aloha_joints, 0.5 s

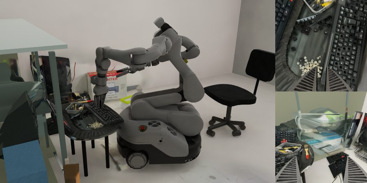R joints -128 4 9 -163 4 -16 7, 336 -263 213, 93 0 -36, 1 -100 2, 119. L joints -30 70 82 -119 -85 78 -1, 447 231 125, 13 -16 -98, -75 -66 1, 21. Base. Camera 249 1891 837, -4 -94 -34, -100 4 0
[-0.516, 1.229, 1.431, -2.082, -1.485, 1.366, -0.025, 0.17, -2.239, 0.062, 0.156, -2.849, 0.078, -0.276, 0.116, 0.99, 0.000, 0.000, 0.000]

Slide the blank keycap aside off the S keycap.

[-0.871, 1.012, 1.851, -1.964, -1.256, 1.354, -0.335, 0.17, -2.239, 0.062, 0.156, -2.849, 0.078, -0.276, 0.116, 0.99, 0.000, 0.000, 0.000]
